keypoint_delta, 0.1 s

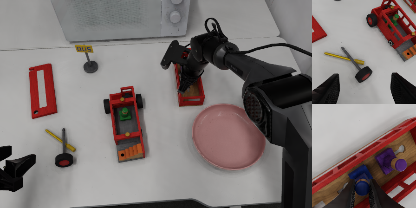R 102 642 512, -7 94 34, 45 -27 85, 15. L -293 515 196, 36 67 65, 92 -15 -36, 59. Camera 693, 0 85 53, 100 0 0

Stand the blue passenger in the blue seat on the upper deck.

R507500508497499497492505489 L500500500504499499496500502
